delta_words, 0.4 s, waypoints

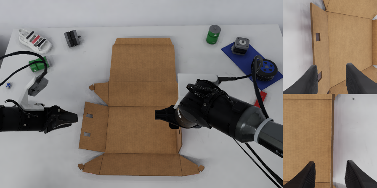R 91 597 259, -2 96 27, 100 2 -2, 28. L -206 620 272, 73 64 26, 66 -75 -1, 27. Camera 706, -2 87 49, 100 2 0

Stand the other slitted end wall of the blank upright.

R right 0 close 1 L down 25 near 1 tipaway 0 open 1
